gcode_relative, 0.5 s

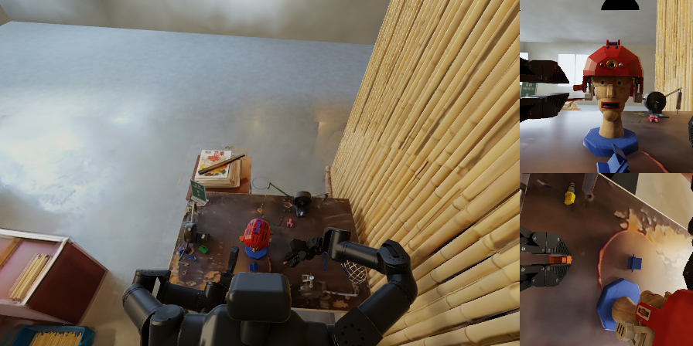R 391 -144 25, -9 51 -86, 98 19 0, 12. L 400 112 122, 99 -14 0, 0 -3 -100, 16. Camera -99 -3 1261, 66 1 -75, 5 -100 2

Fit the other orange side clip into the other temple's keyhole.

T1 G91 G1 X-15.2 Y23.6 Z17.4 A7.8 B2.8 C-1.1 S0.0
T2 G91 G1 X0.0 Y0.0 Z0.0 A0.0 B0.0 C0.0 S16.0
